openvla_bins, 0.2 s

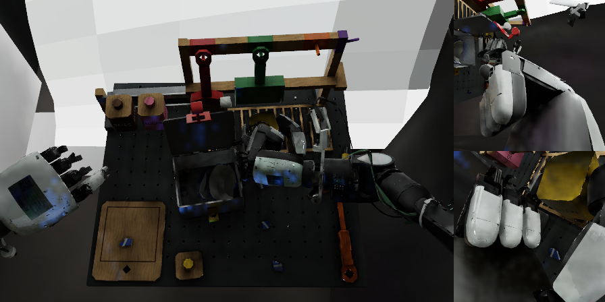R 72 -49 867, -17 -31 94, 96 -25 9, 47, tips 50 115 76, 54 44 81, 28 80 14, 41 79 -2, 54 79 -14. L -219 54 676, 50 26 82, 76 -58 -28, 61, tips 37 -118 76, 38 -31 80, 23 -73 15, 37 -72 0, 53 -72 -12. Camera 851, -2 -43 -90

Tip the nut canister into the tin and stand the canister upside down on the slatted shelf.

128 129 132 128 128 128 0 128 128 128 128 128 128 128 128 128 128 128 128 128 128 128 128 128 128 128 128 128 172 128 128 128 128 128 128 128 128 128 128 128 128 128 128 128
